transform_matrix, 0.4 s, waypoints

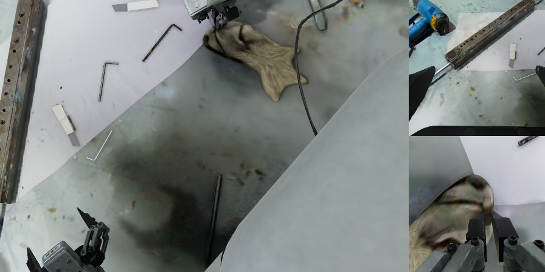R 387 -293 23, -5 16 -99, 94 -34 -10, 9. L 306 217 246, 81 -11 -57, -14 -99 -2, 101. Camera 119 49 1209, 11 -12 -99, -74 -67 0
right matrix: 0.348 0.936 -0.050 0.387 0.928 -0.336 0.158 -0.293 0.131 -0.101 -0.986 0.023; gripper: 0.009
left matrix: 0.563 -0.141 0.814 0.306 -0.094 -0.990 -0.106 0.217 0.821 -0.017 -0.570 0.246; gripper: 0.101

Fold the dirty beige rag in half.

right matrix: 0.348 0.936 -0.049 0.388 0.927 -0.336 0.163 -0.292 0.136 -0.102 -0.985 0.022; gripper: 0.000
